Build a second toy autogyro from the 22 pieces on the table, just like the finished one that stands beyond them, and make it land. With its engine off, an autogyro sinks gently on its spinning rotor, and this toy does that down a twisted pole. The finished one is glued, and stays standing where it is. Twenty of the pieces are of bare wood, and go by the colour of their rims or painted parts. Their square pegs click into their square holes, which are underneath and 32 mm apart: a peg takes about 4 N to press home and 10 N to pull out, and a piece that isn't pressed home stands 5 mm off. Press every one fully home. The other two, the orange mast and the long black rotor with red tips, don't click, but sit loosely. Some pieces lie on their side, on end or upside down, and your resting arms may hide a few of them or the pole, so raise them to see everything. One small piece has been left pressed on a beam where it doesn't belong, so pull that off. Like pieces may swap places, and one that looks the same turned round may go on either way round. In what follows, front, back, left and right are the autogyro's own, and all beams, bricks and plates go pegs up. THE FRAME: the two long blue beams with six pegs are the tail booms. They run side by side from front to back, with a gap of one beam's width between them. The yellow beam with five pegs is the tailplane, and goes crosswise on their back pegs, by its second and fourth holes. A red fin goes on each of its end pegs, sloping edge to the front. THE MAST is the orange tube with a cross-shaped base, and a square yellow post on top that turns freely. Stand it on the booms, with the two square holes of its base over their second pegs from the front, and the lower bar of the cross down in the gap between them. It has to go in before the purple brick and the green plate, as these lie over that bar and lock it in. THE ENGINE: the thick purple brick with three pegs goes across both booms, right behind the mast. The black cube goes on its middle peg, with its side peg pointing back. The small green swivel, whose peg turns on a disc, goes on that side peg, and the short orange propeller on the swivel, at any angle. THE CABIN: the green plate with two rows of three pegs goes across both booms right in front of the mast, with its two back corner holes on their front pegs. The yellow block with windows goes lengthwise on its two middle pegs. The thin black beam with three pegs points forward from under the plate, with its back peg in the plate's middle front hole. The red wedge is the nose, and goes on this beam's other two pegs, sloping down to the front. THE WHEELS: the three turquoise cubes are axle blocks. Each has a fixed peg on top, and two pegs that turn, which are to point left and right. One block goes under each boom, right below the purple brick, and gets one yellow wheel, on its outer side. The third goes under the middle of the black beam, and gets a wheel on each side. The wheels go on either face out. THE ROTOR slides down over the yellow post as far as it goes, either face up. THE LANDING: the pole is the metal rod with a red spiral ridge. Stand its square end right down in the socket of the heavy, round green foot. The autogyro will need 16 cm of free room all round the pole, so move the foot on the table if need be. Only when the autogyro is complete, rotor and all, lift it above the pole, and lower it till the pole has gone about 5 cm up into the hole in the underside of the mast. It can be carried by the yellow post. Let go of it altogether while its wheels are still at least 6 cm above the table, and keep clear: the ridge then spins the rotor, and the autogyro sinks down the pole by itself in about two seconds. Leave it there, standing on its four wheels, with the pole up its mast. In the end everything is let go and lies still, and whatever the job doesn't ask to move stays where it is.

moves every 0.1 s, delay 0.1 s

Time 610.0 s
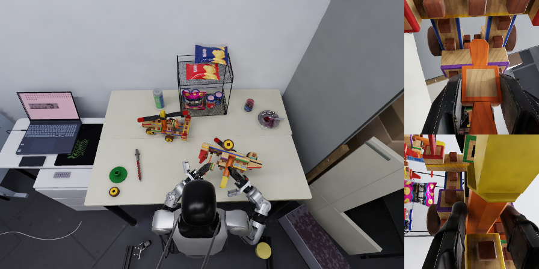C558 R534733349429475566500406465029e560759281 L514732354575476561495405470031e459765291

L494502506499496500490
L493501507498496499490
L493501507498496499490
L493501507498496499490
L493501507498496499490
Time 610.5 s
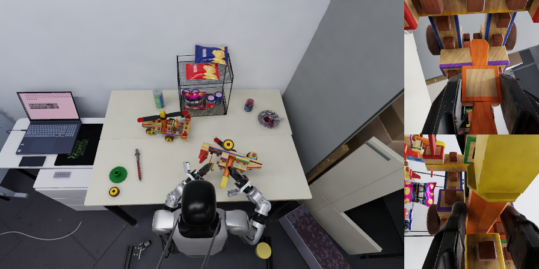C558 R534733349429475566500406465029e560759281 L515731354575477562495405470031e460765291

L494501506499497499490
L495501504
L497501502
L499502501
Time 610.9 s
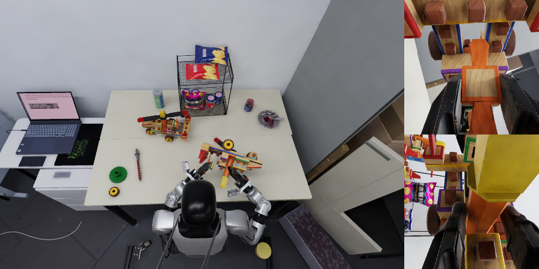C558 R534733349429475566500406465029e560759281 L513731355573476564495405470031e460765291

hold
hold
hold
hold
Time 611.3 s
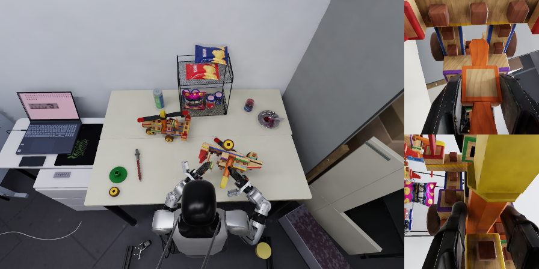C558 R534733349429475566500406465029e560758281 L513732355573476564495405470031e460765291

L503498504
L506497507
L507496508
L506496507
L505496507
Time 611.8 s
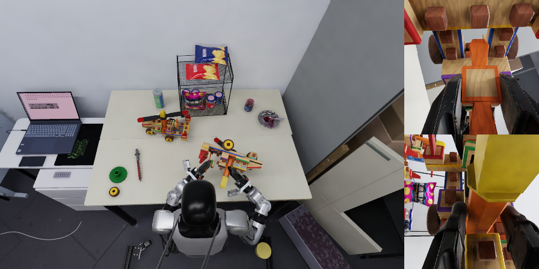C558 R534733349429475566500406465029e560758281 L515731357573477564495405471031e461765293

L504496505
L504497504
L504497504e511500503
L505497503e512500502
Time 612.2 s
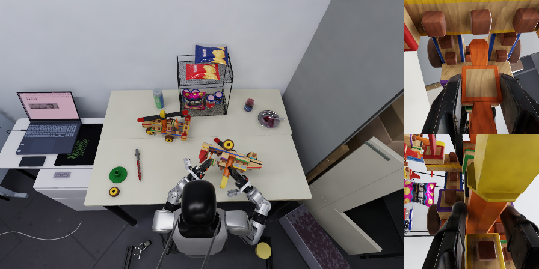C558 R534733349429475566500406465029e560758281 L516730359573477564495404471031e462765295

L505498502
L504499501
L504497500
L503497499
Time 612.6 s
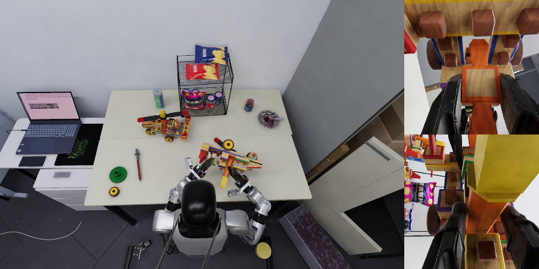C558 R534733349429475566500406465029e560758281 L517730360573477565495404471031e465765295

L503497499
L502497499
L502497500
L502498500
hold
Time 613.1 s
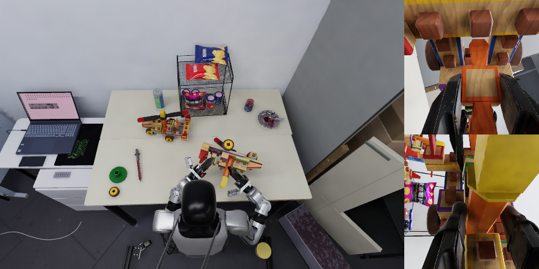C558 R534733349429475566500406465029e560758281 L517730360573477565495405471031e465765296

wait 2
L501499499
hold
L502499499
L502499499
